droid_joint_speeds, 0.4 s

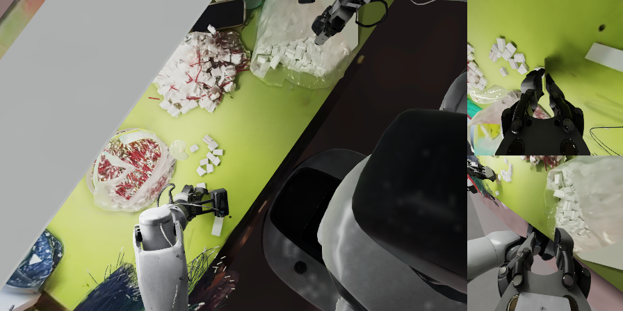R joints -112 -15 106 -102 16 -16 66, 318 -341 151, 15 63 -76, 28 -77 -58, 35. L joints 20 -42 8 -85 119 -38 30, 365 171 26, -7 -46 -89, -59 74 -33, 1. Camera 296 98 1210, 4 -6 -100, -84 -54 0

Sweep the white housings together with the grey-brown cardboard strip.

[0.00, 0.00, 0.00, 0.00, 0.00, 0.00, 0.00, 0.70, -0.02, -0.33, -0.05, 0.22, -0.07, -0.10, -0.06, 1.00]
